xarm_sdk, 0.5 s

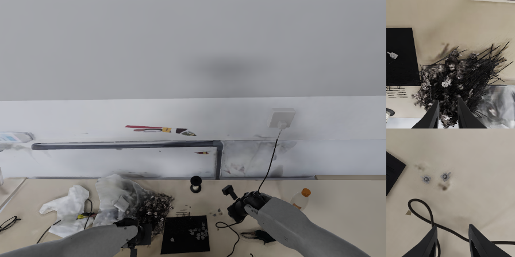R 554 -107 82, 28 23 -93, 61 -79 -2, 33. L 437 268 123, 29 2 -96, -6 100 0, 20. Base. Camera 157 61 926, 75 1 -66, 1 -100 -1
right.set_servo_cartesian([554.4, -107.1, 81.6, -179.0, -21.1, 37.4])
right.set_gripper_position(314)
left.set_servo_cartesian([436.6, 267.6, 123.2, 179.7, 16.8, -176.6])
left.set_gripper_position(185)
base.move(0.0, 0.0, 0.0)

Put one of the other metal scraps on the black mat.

right.set_servo_cartesian([567.9, -76.4, 75.3, -178.1, -12.5, 30.9])
right.set_gripper_position(310)
left.set_servo_cartesian([428.9, 305.7, 142.5, 179.2, 19.6, -176.4])
left.set_gripper_position(187)
